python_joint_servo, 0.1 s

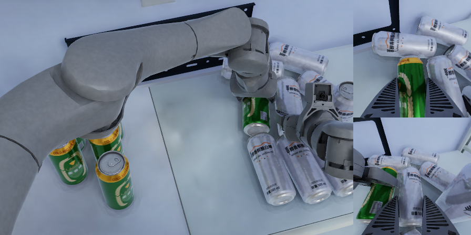R joints 20 -45 -152 -119 119 25 -43, 603 -194 52, 70 3 -71, 5 -100 0, 63. L joints 2 -1 108 -44 -146 30 39, 659 -108 38, 37 -20 -91, -9 -98 18, 70. Camera 24 36 826, 57 6 -82, 10 -100 0
right.servo_j([0.350, -0.781, -2.652, -2.070, 2.081, 0.429, -0.752])
right.gripper.move(0.063)
left.servo_j([0.041, -0.021, 1.892, -0.774, -2.551, 0.526, 0.688])
left.gripper.move(0.070)

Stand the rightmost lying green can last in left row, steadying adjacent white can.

right.gripper.move(0.022)
left.servo_j([0.032, -0.013, 1.887, -0.779, -2.555, 0.537, 0.693])
left.gripper.move(0.060)
